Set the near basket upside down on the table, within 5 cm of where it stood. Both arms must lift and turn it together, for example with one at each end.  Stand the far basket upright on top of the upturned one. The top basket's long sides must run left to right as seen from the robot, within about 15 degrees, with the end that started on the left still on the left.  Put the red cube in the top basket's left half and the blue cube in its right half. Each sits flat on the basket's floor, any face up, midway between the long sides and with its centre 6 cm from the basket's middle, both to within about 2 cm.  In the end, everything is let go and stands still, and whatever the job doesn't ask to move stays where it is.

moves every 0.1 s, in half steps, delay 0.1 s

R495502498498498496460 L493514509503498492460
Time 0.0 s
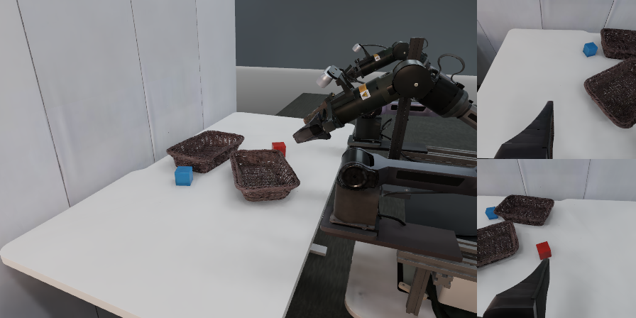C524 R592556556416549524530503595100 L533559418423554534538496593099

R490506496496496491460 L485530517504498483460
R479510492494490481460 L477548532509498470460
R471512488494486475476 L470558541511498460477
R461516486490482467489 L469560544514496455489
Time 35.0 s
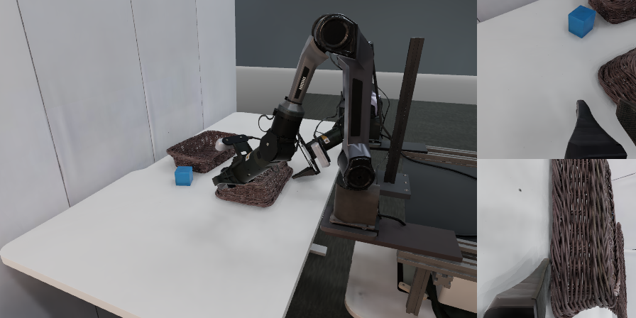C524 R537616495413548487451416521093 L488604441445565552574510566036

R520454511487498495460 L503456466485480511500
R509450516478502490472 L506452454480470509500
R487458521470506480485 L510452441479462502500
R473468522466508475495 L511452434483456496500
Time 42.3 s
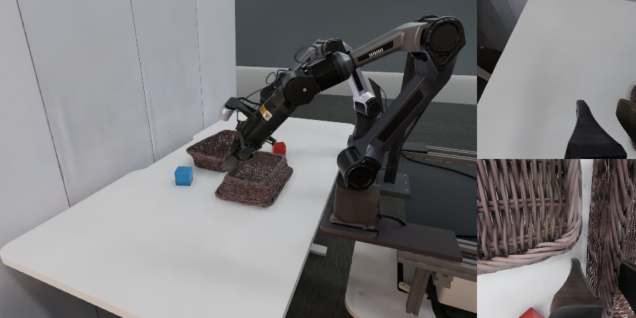C524 R507619533467594507420468550039 L491577415436576510515500599036

R493492505 L499496498
R493492505 L498496501
R493492505 L498496501
R495492504 L498496501
R495494504 L499496498
R494494502 L499496498
R494494502 L499496498
R494494502 L498496501
R495494504 L498496501
R495494504 L498496501
R497494503 L499496498
R497494503 L499496498
R497494503 L500496500
R497496503 L498496501
R497496503 L500496500
R497494503
R497496503
R497496503
R497494503
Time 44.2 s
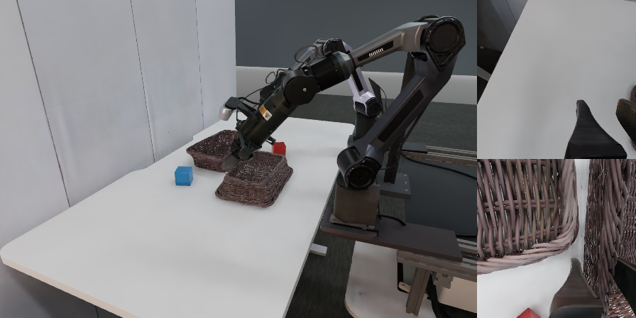C524 R507618533466594507420467550039 L491577415436576510515500599036

R497496503
R497496503
R497494503
R497494503
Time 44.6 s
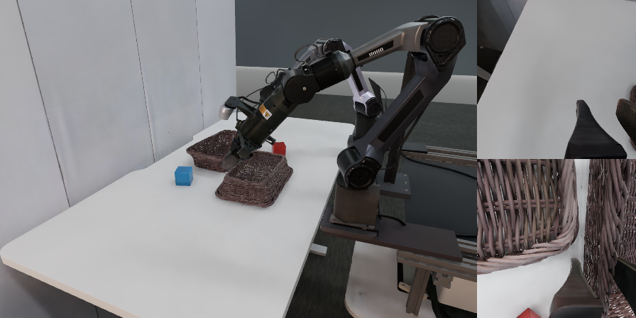C524 R507618533466594507420467550039 L491576415436577510515499599036

R497496503
R497496503501498502462
R497496503501498502462
R496496502501498502477
R499496503500498500487
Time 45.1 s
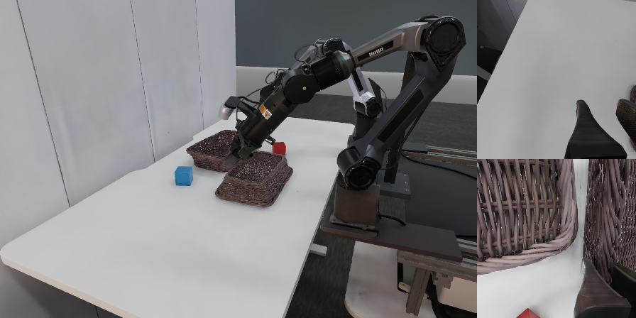C524 R506618533466594507420467550014 L491576415436577510515499599036

R499496503500498500487
R499496503503500501487
R499496503
R498496501
R499484503
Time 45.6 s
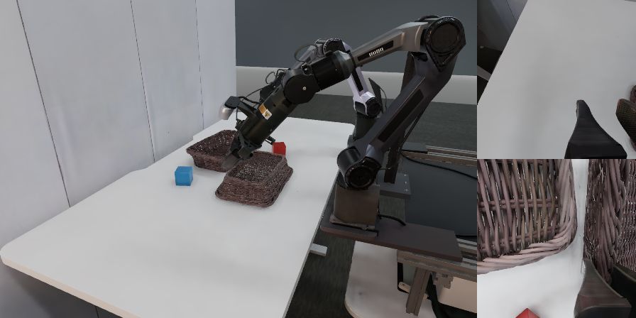C524 R506618533465594507420467550014 L491576415436577510515499599036

R499472503
R499442503
R501412502
R500386496499498503490
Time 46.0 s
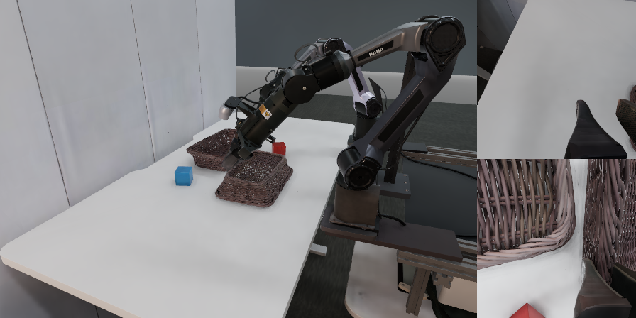C524 R507614534467594508420467550014 L491576415436577510515499599036

R500372489499496503490
R511382465499492503490
R526396443499490503490
R539430427499488503490
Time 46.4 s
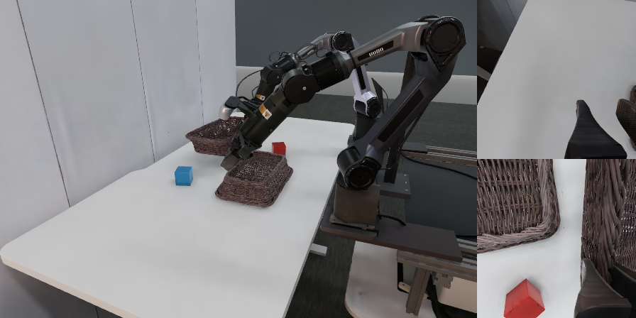C524 R508599532467594508419468549014 L491576415436577510515499599036

R544456420499488503490
R537474434499492503490
R541484437501494502490
R541486437501494502490
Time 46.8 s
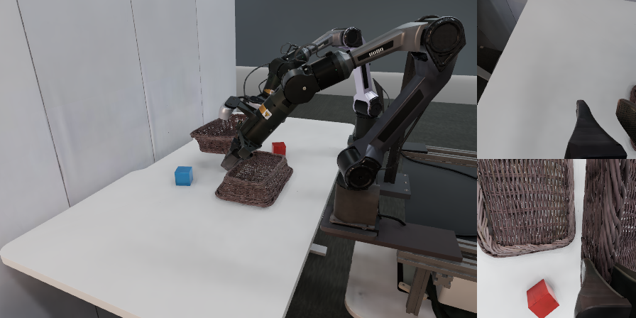C524 R514594520467594505416468544014 L491576415436577510515499599036

R535484444
R537484439502494504490
R541484437502494504490
R536484446502494504490
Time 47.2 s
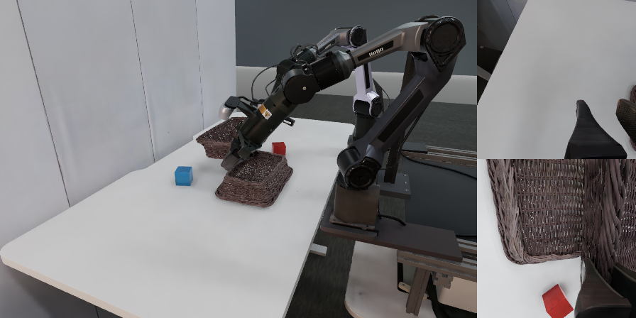C524 R520594509467594504415468542014 L491576415436577510515499599036

R538486441502494504490
R538486441502494504490
R535486444502494504490
R532486452
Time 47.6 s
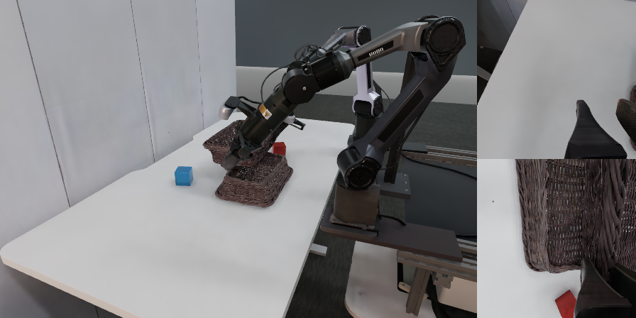C524 R526594499466594504414468539014 L491576415436577510515499599036

R525488461
R521490467
R516490471
R512490477
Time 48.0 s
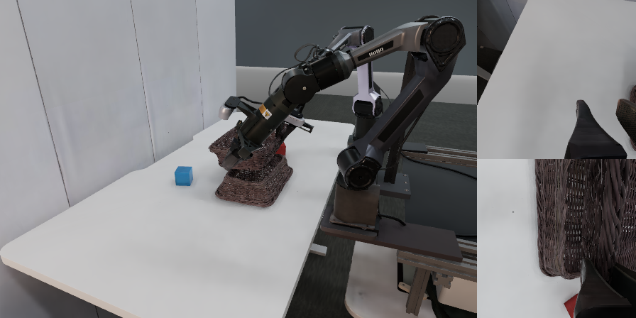C524 R531594492466594503413467537014 L491576415436577510515499599036

R507488482
R505488485
R505488485
R505490485
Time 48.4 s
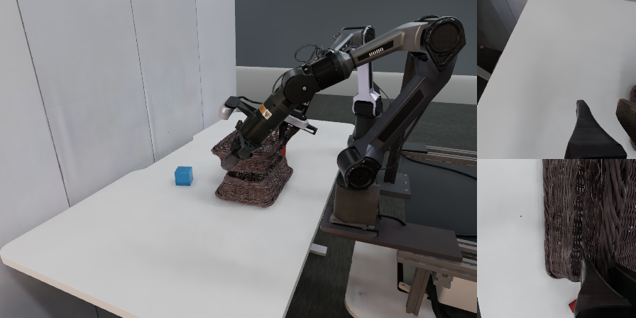C524 R533595489466594503413467538014 L491576415436577510515499599036

R504490483
R502490488
R499488494
R497486497
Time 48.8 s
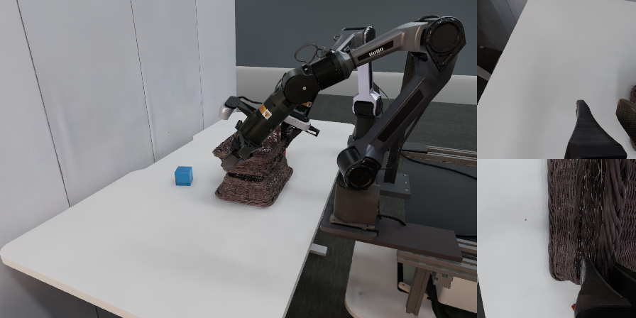C524 R534595487466594504413467538014 L491576415436577510515499599036

R497486499
R497488499
R497488499
R497488499
R497486499
R497488499
R497488499
R498490501
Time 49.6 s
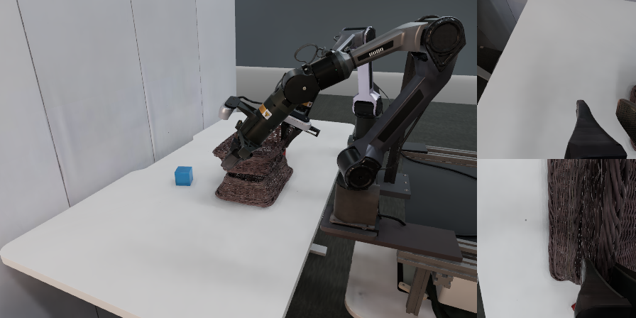C524 R534595486466594504413467537014 L491576415436577510515499599036

R496490502
R498490501
R497490499
R498500496
R499508492
R498512490
R500514489
R498508490
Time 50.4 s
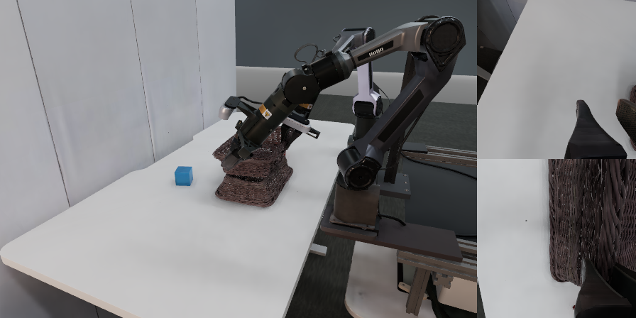C524 R534597486466594505414467538014 L491576415436577510515499599036

R499508492
R498510494
R498514496
R501512497
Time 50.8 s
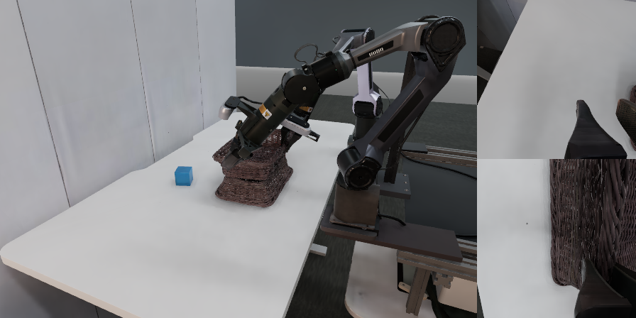C524 R534599485465594504414466538014 L491576415436577510515499599036

R502510499
R503508501
R504506500
R504506500
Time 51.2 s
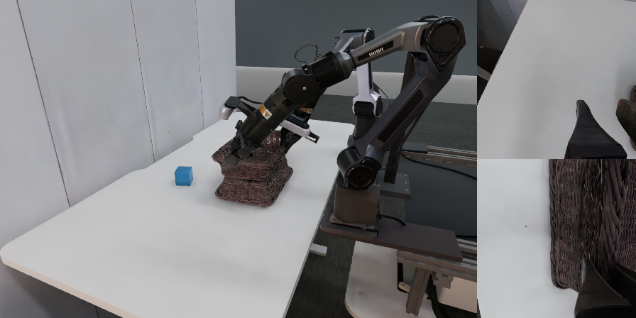C524 R533599485464593504414466538014 L491576415436577510515499599036

R504506500
R504506500
R504506500
R505506502
R505506502
R504504500
R504504500
R505504502
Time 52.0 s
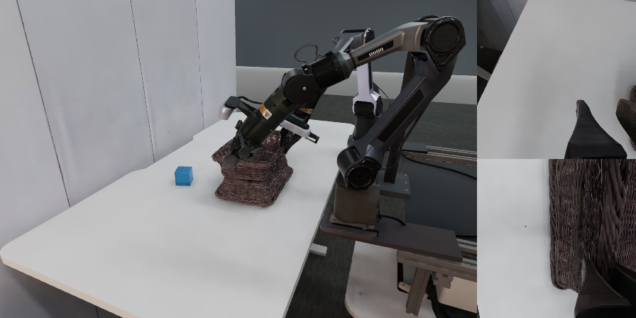C524 R533599485464593504414465538014 L491576415436577510515499599036

R505504502
R505504502501500497540 L492500521499498498540
R505504502501500497540 L483500542498498496540
R504504500501500497540 L473502564499498494525
R504504500501500497534 L470506572499498492506
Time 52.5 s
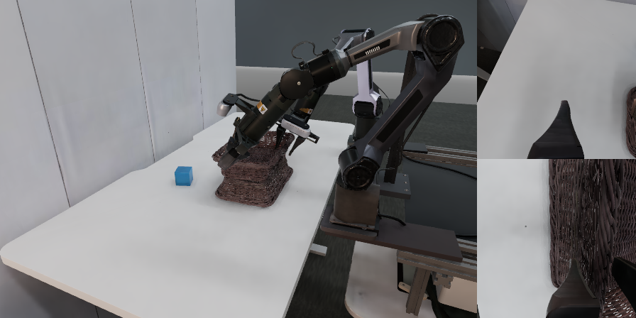C524 R533599485464593504414465538048 L489575419436576509514500599072

R505504502501500497520 L471510575499498492500
R510488502501500497508 L470510578499496492500
R515474500 L470510578498496490500
R520464502 L469510581496496491500
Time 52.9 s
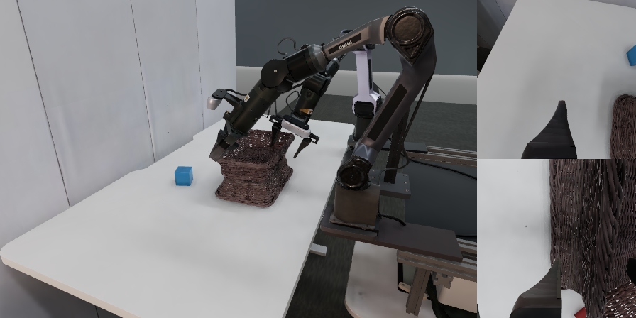C524 R534599484464593504414465538075 L483575431438578508513500599075

R516466502 L481510554497498493500
R518454507496506500500 L481512554497498493500
R523442514493512499500 L478512561496498491500
R530432520491518499500 L474512576496498491500
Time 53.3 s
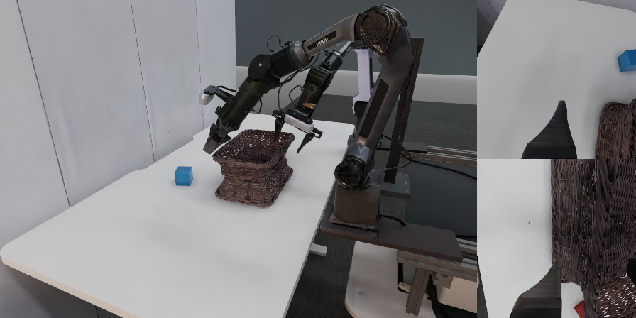C524 R536594485464593504414465538075 L479575442441580507512500599075

R527450517495514498500 L481510554497500493500
R523472538492520497500 L481512554497500493500
R519486559490524496500 L480514561497498493500
R519492575486530497500 L476514577496498491500
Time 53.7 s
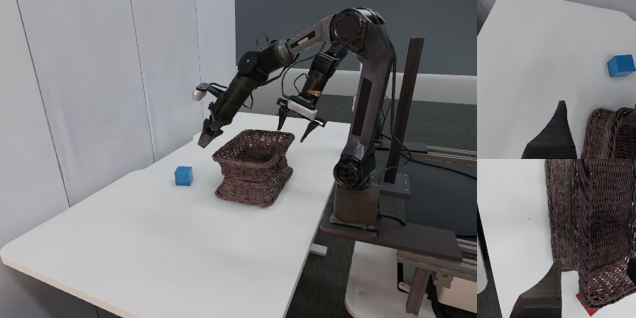C524 R539587488464593503418467546075 L474575452443582507512500599075

R511494556488524498500 L485514556497498493500
R510494554487524499500 L486520554496498491500
R509496561485526500500 L482528560498498490500
R512496573482530499500 L479534574497498488500
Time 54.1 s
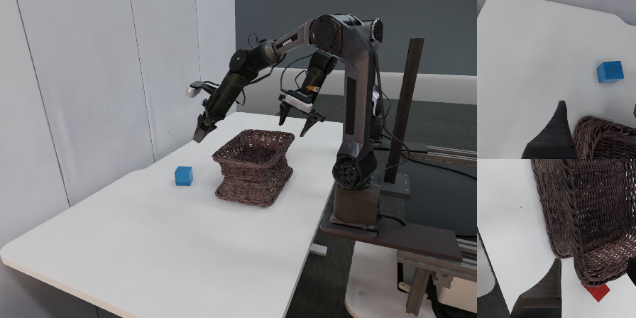C524 R541586499465594503424470558075 L470576463444583505512501599075

R507496553487524499500 L489530555498498490500
R507496553487524499500 L491540550498498490500
R510496559485526500500 L490552552498498490500
R512498573483530501500 L483562563498498490500
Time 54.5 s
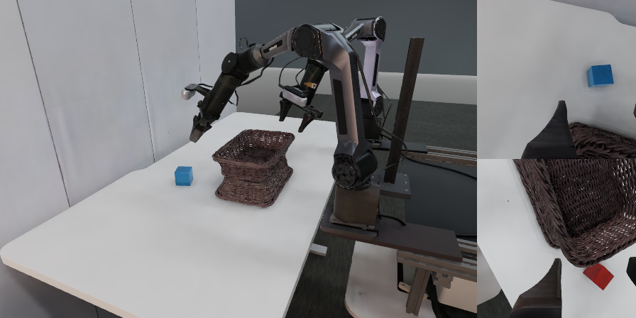C524 R542586509465594502433474569075 L466580472447585505511501599075

R509498553487522501500 L493550544499498492500
R507498553487522499500 L495556539498498490500
R508500560485526500500 L491566536498498490500
R511502571483530501500 L488578544498498490500
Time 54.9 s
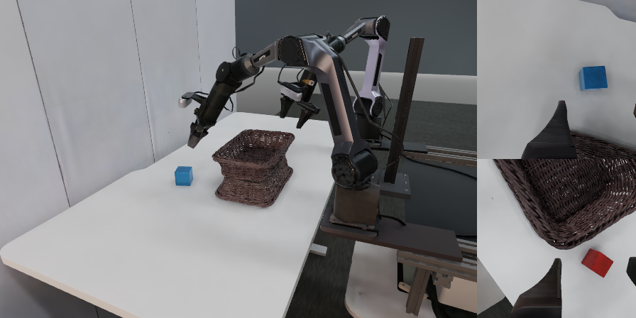C524 R543586519465594501443478579075 L463588480450586504511502599075

R508502551487520501500 L496564532497498493500
R509508553487520501500 L495564528499498492500
R509514561485524500500 L490564528499498494500
R510518570485526500500 L486566528499498494500
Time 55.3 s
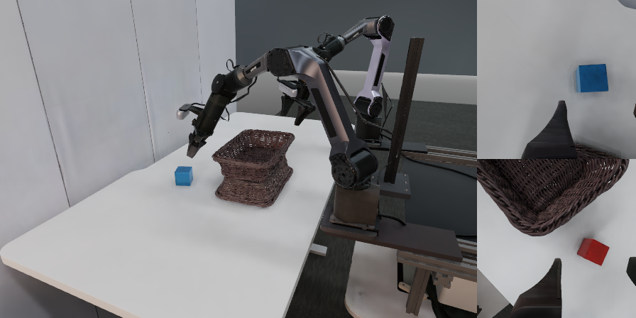C524 R544587530465594500455484588075 L461598485453588502510503599075

R508532566483528501500 L487558521501500493500
R506544560484530503500 L490546513
R505548552484528503500 L492534508
R503532532490520502500 L496522506
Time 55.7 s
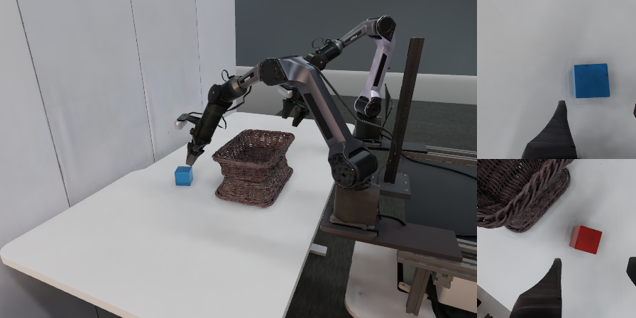C524 R546593541465594498470491595075 L459606488455589502509502600075

R498532520490516502500 L497516503
R495534515492514501500 L501512502
R494538516491516499500 L500510500
R495536513491514499500 L500510500
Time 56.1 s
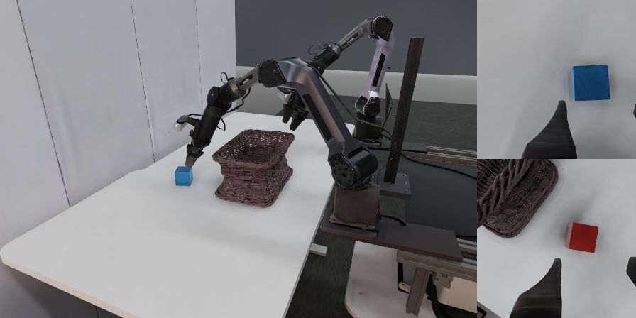C524 R546598545464593497479495598075 L458607489455589502509502600075

R496530510493512499500 L502510499
R497524508494510501500 L502510499
R498514505496506500500 L502510499
R499514503496506500500 L503510501
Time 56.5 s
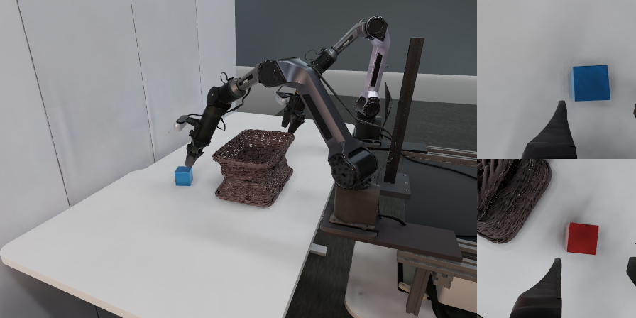C524 R545603546464593496485498599075 L458607489455589502509502600075

R496516502496508500500 L502510499
R496520502496508500500 L502510499
R496520502496510500500 L502508499
R499514503496508500500 L502508499
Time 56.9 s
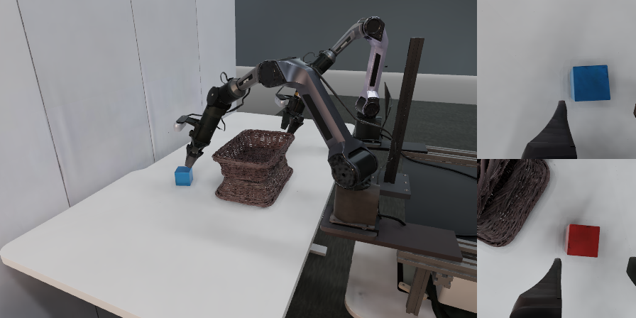C524 R544605547464593496487499599075 L458607489455589503509502600075

R501508502496506500500 L502508499
R501504502 L502510499
R503504501 L502510499
R503504501 L502508499
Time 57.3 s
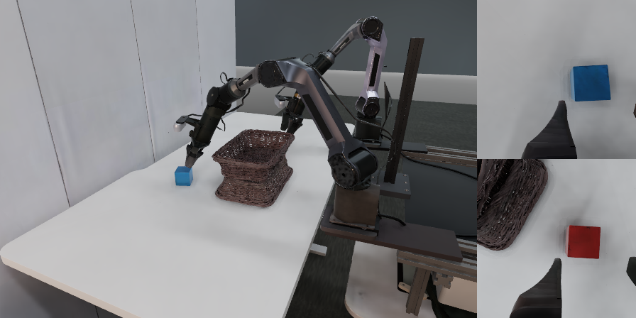C524 R544606547464593496489500599075 L458608489455589503509502600075

R503504501 L503506501
R503504501 L502504499
R503504501 L502504499
L503504501
L502504499
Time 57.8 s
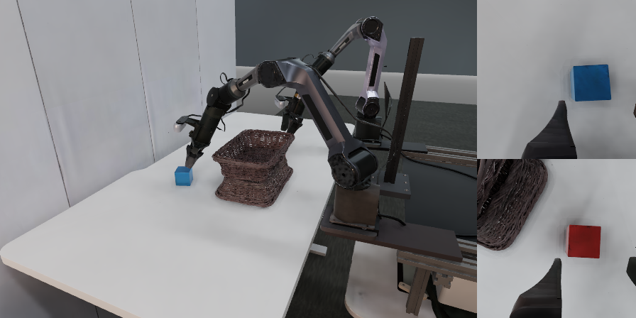C524 R544606547464593495490501599075 L458608489455590503510502600075

L502506499
L502504499
L502504499
L502504499
L502504499
L487526505
L474542511499498498500
